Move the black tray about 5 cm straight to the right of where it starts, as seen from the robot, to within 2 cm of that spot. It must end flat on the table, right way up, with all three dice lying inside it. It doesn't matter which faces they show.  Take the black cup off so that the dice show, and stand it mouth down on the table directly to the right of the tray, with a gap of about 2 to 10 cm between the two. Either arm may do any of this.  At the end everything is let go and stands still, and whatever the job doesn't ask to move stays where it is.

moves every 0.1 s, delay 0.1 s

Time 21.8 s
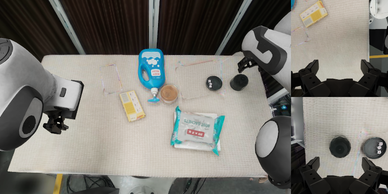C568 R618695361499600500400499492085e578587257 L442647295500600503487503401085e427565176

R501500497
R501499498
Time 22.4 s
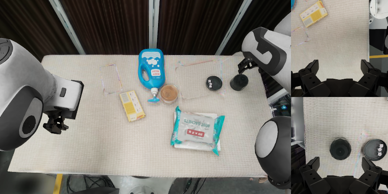C568 R618694360499600500400499492085e577586257 L442647295500600503487503401085e427565176

hold
hold
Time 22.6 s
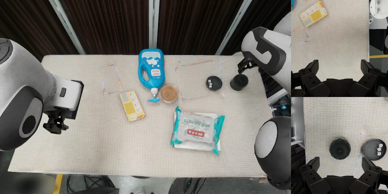C568 R618694360500600500400500492085e577586257 L442647295500600503487503401085e427565176

hold
hold
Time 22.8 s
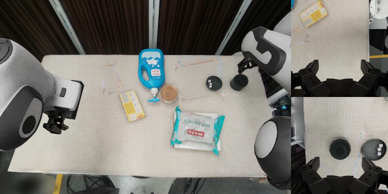C568 R618694360500600500400500492085e577586257 L442647295500600503487503401085e427565176

hold
hold
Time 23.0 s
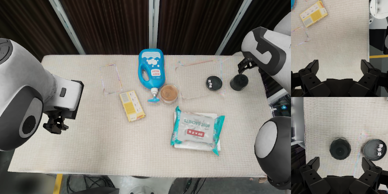C568 R618694360500600500400500492085e577586257 L442647295500600503487503401085e427565176

hold
hold
